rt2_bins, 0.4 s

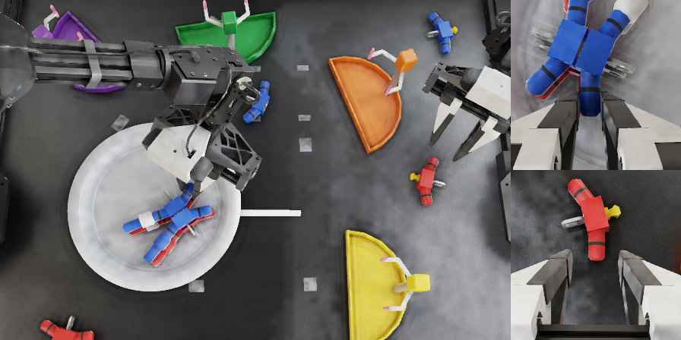R 95 -285 48, -56 34 -75, 52 85 0, 33. L 35 95 40, -48 31 -82, 53 85 1, 14. Camera -160 2 802, 28 0 -96, 0 -100 0

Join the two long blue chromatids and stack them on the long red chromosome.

0 128 128 128 128 128 128 120 128 127 123 128 128 128 255
